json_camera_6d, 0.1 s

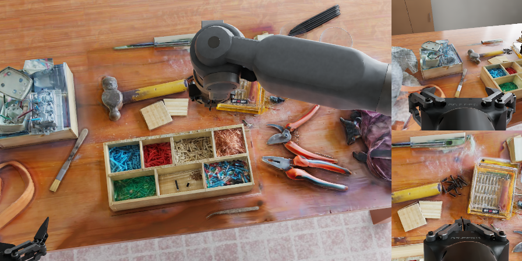R 32 -56 1023, -1 23 97, 100 -3 1, 3. L -314 148 829, 12 -56 82, 99 12 -6, 102. Camera 986, 0 -36 -93
{"right": {"position": [0.032, -0.056, 1.023], "rotation": [-0.035, -0.974, 0.225, 0.999, -0.033, 0.014], "gripper": 0.003}, "left": {"position": [-0.314, 0.148, 0.829], "rotation": [0.065, -0.820, -0.569, 0.991, 0.120, -0.060], "gripper": 0.102}}

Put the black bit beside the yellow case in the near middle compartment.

{"right": {"position": [0.031, -0.057, 1.013], "rotation": [-0.039, -0.973, 0.227, 0.999, -0.037, 0.014], "gripper": 0.000}, "left": {"position": [-0.314, 0.148, 0.829], "rotation": [0.065, -0.820, -0.569, 0.991, 0.120, -0.060], "gripper": 0.102}}
